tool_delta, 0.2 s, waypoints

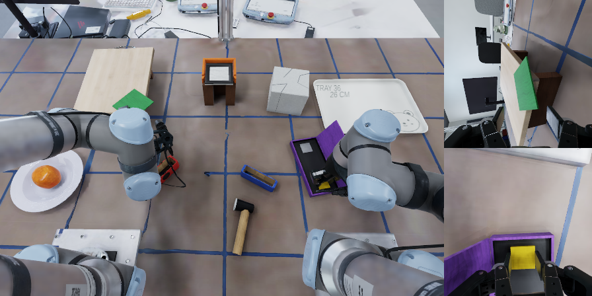R 313 692 266, 0 100 0, -98 0 -18, 35. L -290 581 436, -38 34 86, 13 94 -32, 62. Camera 725, -1 87 49, 100 1 0

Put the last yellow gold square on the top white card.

R499502478500500500465 L500500500500500500499
